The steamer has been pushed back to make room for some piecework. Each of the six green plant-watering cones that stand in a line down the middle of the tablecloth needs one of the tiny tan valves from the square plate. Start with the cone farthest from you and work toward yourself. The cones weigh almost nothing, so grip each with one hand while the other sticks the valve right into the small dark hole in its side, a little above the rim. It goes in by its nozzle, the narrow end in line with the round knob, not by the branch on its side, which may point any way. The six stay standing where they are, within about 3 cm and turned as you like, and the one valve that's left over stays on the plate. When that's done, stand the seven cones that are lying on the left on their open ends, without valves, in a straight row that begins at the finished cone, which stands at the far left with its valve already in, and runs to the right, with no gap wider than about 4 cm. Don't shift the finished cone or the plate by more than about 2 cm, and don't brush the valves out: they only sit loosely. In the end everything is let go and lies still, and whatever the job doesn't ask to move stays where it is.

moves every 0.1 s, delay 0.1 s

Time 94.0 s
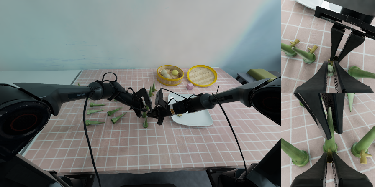C547 R510620324424562517523502597007 L507610327560579511519500402009

R498500499501507499493
R498500500501503499493
hold
hold
L500500498
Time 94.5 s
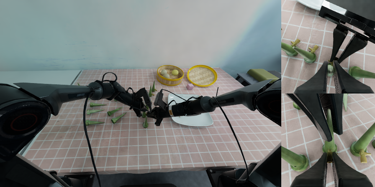C547 R509620325426563524532501595007 L507610327560579512519500402009

hold
hold
hold
L501500498
L501500498
L501500498
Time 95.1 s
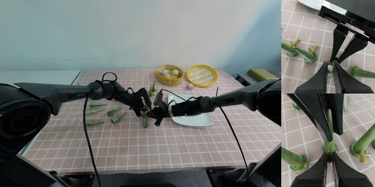C547 R509620325426563525533500595007 L507610327560579512519500402009

L501500498
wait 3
R500500499500500500516
R500500499500500500516
R501500499500500500512
R503500500
R505499499 L500500499500500500522
R506497498 L500500499500500500522
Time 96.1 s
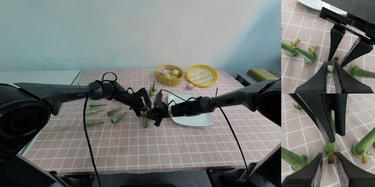C547 R509620324426563525532500595022 L507610327560579512519500402012

R508495498 L500499500500500500515
R510493498 L500491509503499499500
R517491497504501496500 L488482507505495499500
R523490495508502493500 L475475502506491498500
R524492497509503492500 L472476499506490498500
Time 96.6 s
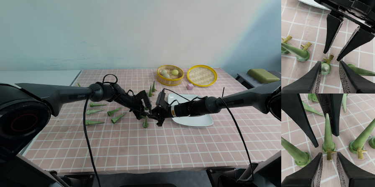C547 R512617323427563527533497594022 L506611323559580509519497402029

R525493501511503490500 L477474492507489498500
R526493504512504489500 L486469486509488496500
R524494504510504490500 L491470486509489496500
R525495505510504489500 L495485480505490497500
R526494505511504488500 L496500474501489498500
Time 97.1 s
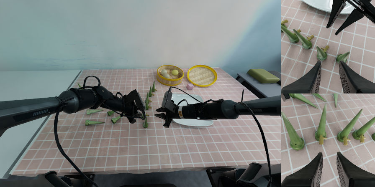C547 R522613323437567540534478591022 L498601316559577522530504405029

R523495505509503489500 L497505476500490499500
R527495505509503487500 L503511486498492500500
R531494506509504484500 L509514496497493501500
R538495507509504481500 L508509502499495500500
R541496507508505479500 L504505504500496500500
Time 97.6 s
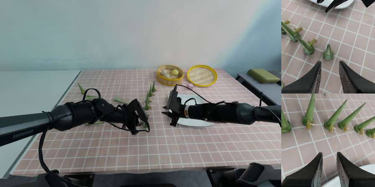C547 R532609326451570552532459585022 L500606307557579523537501407029

R544498507505505478500 L500501505501497500500
R547499507503504476500 L499500505
R534500505501503482500 L499499505
R536500505498503483500 L499499505
R539499507495505483500 L500499504
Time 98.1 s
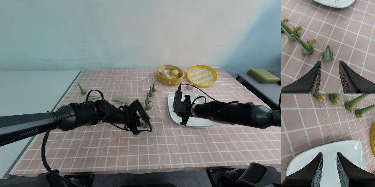C547 R548609327475577559521445581022 L500607307556579524539500408029

R544499509492505482500 L500499503
R546499508489506482500
R532499506492504488500
R532503504489504489500
R537505505486505489500
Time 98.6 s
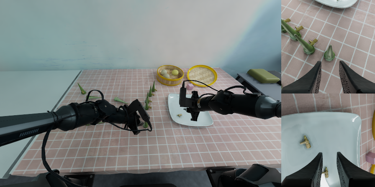C547 R563608330496585552514449585022 L500607308556579525540501409029

R529504504488504492500
R529505503486504495500
R529506504485504496500
R528506504486503497500
R524506502486502499500
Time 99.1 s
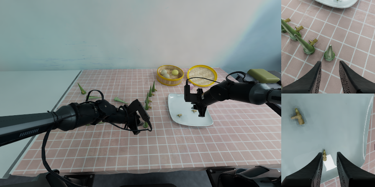C547 R575610332507593536515464592022 L500607308556579525540501409029

R521507501487502500500
R518506501488501501500
R515506501490501501500
R512504501492501501500
R508506500491500502500
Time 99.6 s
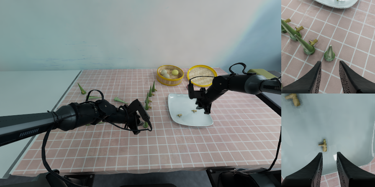C547 R583612333507598521516478596022 L500606308556579525541501409029

R506508500490499503500
R504509499489498503500
R504510498489497503500
R504507499492498502500
R503504499495499502500
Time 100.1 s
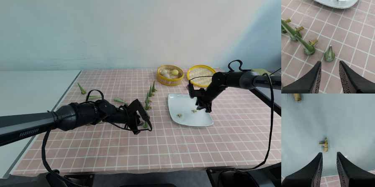C547 R584615334503599510514490599022 L500606308556579525541501409029

R502502499
R502501500
R502501500
R503501500
R502501500
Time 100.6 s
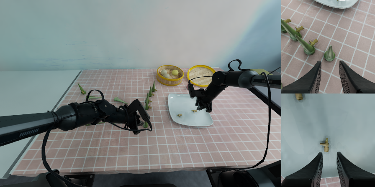C547 R585615334502600507513493599022 L500606308556579525541501409029

hold
hold
hold
hold
R500507499497502500500 L506504503500502500500
R500512498495504500500 L511507505499503500500
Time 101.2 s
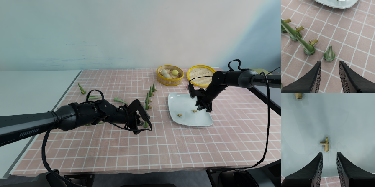C547 R585615334502600506513494599022 L500607308556579525540501409029

R500514497495505500500 L513507506499504500500
R500512498496504500500 L513505505499503500494
R500509499497503500500 L511503503499502500494
R500507499498503500500 L510503503499502500500
R500507499498503500500 L509503502
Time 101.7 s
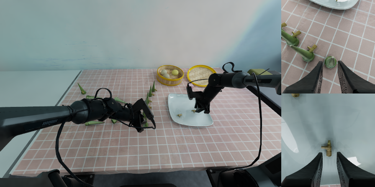C547 R585620333502600500517500599022 L505609311556580522537500407024

R499505500498503500500 L507503501
R499505500 L507501501
R499505500 L507500502
R500504500 L506499502
R500503500 L504500501
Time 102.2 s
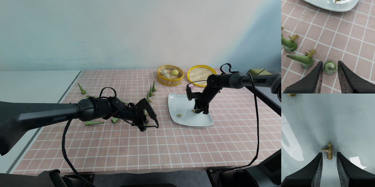C547 R585623332502600497519502598022 L507610312556580521536499407024

R499502501
hold
hold
hold
hold
R500501500501500500477 L500500500500501500476
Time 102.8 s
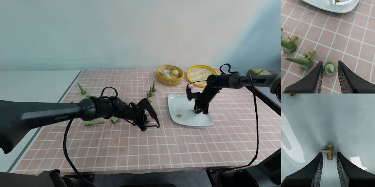C547 R585623332502600497519503598022 L508610312556580521536499407024

R500501499501500500477 L500500500500501500476
R500501499500500500491 L500500499500501500491
R500500499500500500494 L499500500500500500491
R499490499503506500494 L499501500500500500491
R499483499506512500494
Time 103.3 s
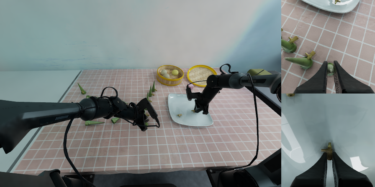C547 R585623332502600497520502598007 L508610312556580521536499407009

R499481500506513500494 L499502500
R499485501505516500494 L499502500
R499490500503520501494
R499494499502523501494 L499502500
R499496499501525501494 L499502500
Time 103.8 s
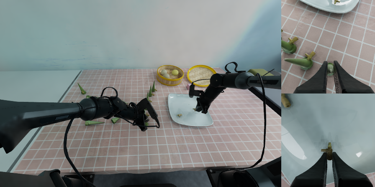C547 R585619331502600502542497591007 L508610312557580521535500406009

R498497499501525501494 L499502500
R498498499501525501494 L499502499
R498500499500525501494 L499502499
R498501500500525501494 L499502499
R499503501499519501494 L499501499
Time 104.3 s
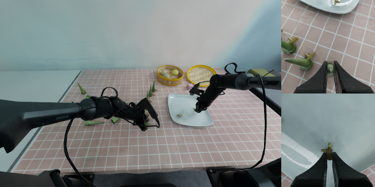C547 R584619330502600501571498570007 L509610312557580521535499406009

R499506501498512500494 L499501499
R500508500497507500493
R500508501498505500493
R500507502498505500494
R500504503499504500494
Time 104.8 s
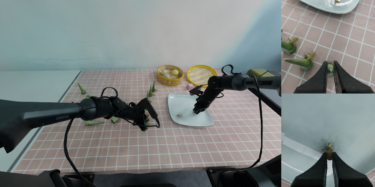C547 R584622329501600497582501558007 L509610312557580521535499406009

R500502503
R500500504
R500500504
R500500504
R500500504
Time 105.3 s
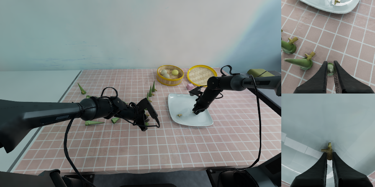C547 R584623329501600496583501555007 L509610312557580521535499406009

R500500503
hold
hold
R500500500500500500516
R500500500500500500516
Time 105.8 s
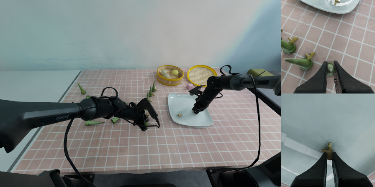C547 R584623330501600497583501555009 L509610312557580521535499406009

R500500500500500500511
R500498500
R500498500
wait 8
R500491500507498497500
R500483501513496494500
R501482502518494492500
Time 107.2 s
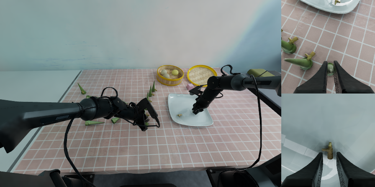C547 R584621330502600500583498555021 L509610312557580521536499407009

R503486502520493490500
R504490502521492491500
R503493503521491492500
R502495503521491494500
R501496504522491496500
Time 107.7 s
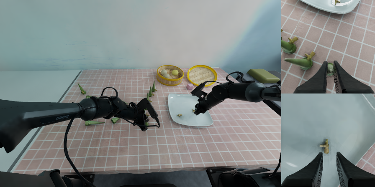C547 R584616330511595529576473559021 L509610312557580521536499407009

R500497504522491500500
R499497504522491503500
R498498504521492508500
R498498503520493512500
R497497503517494516500
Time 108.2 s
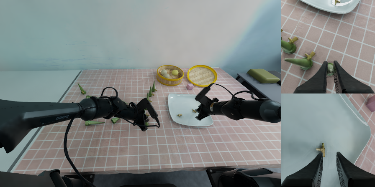C547 R584615331504582557572458555021 L509610312557580521536499407009

R496497502513495518500
R494499500508495520500
R494502499505495521500
R494505497502496522500
R493506496500496522500
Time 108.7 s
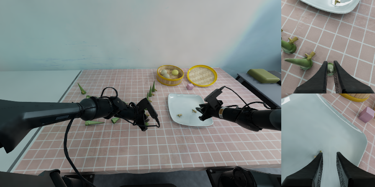C547 R585613332482569570580469552021 L509610312557580521536499407009

R494509496498496519500
R494511496496497516500
R495510498496497514500
R497507500497498510500
R498504500499498506500
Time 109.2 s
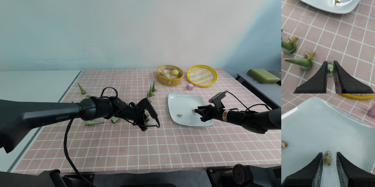C547 R583617331464565567584490554021 L509610312557580521536499407009

R498502500499498503500
R499502500
R499502500
hold
hold
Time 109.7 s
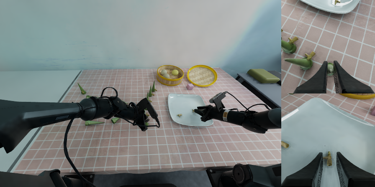C547 R583617331461564566584494555021 L509610312557580521536499407009

hold
hold
hold
hold
R500504500499500501500
R501508500497500502500
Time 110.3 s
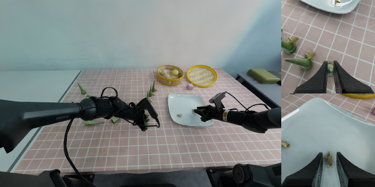C547 R583618331460564566583495555021 L509610312557580521536499407009

R501510500496500502500
R501506500497500501500
R501506500498500501500
R501507500498501501500
R501508500498501501500
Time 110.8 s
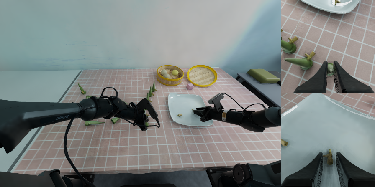C547 R583621331459566563583499555021 L509610312557580521536499407009

R501507500
R501505501
R502502502
R502501502
R502501501
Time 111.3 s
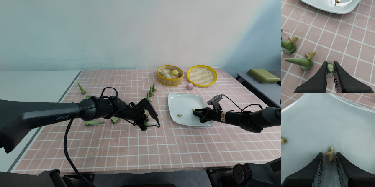C547 R583623331458566562583501556021 L509610312557580521536499407009

R502501501
R502501501
R502501501
hold
hold
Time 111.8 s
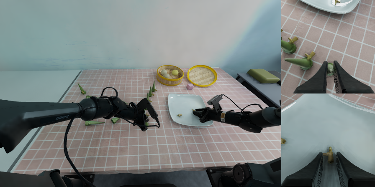C547 R583623331458566562583501555021 L509610312557580521536499407009

hold
hold
R500501499499500500478
R500500499499500500478
R500500499499500500492
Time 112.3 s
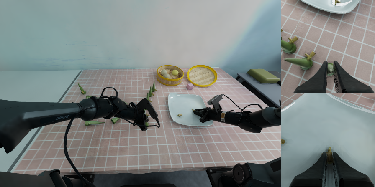C547 R583623332458566562583501555008 L509610312557580521536499407009

R500500499499500500494
R487484495504495498494
R474467490509491495494
R462469485509487497494
R456480482505484499494
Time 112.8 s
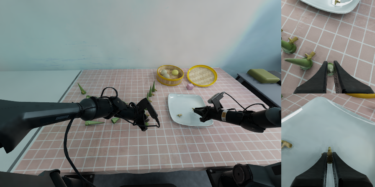C547 R580617331458564564581495559007 L509610312557580521536499407009

R455488481502484500494
R467491486502488501494
R467494486501488501494
R463496484500486501494
R458495482500484502494
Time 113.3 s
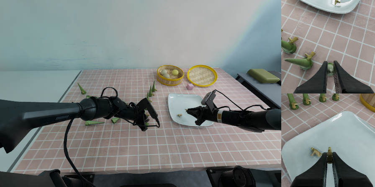C547 R565612325447562558569491572007 L509610312557580521536499407009

R457497481499482502494
R456498480499481502493
R459498482499482502493
R459498484499482502493
R457499484499482502494
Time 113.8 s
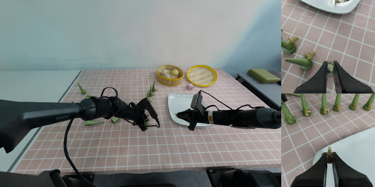C547 R549612319435563543550493587007 L509610312557580521536499407009

R461499485498483502493
R461501484498483502494
R460503484497482502493
R462503484497483501493
R465503486498485501493
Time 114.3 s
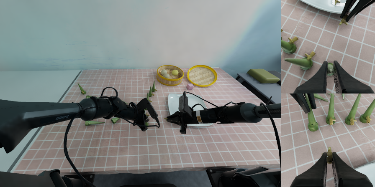C547 R533614313427563525528495596007 L509610312557580521536499407009

R470504488498487501494
R475505491498489501494
R480504493498491501494
R485502494498493502494
R488502495498494502493
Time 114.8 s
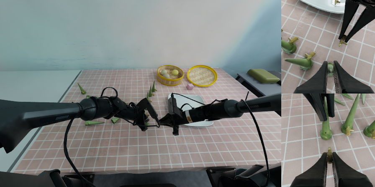C547 R523616310424564512514498599007 L509610312557580521536499407009

R489502496498495501494
R488502496499495501494
R489502496499496501494
R489503497498496501494
R490503498499496501493
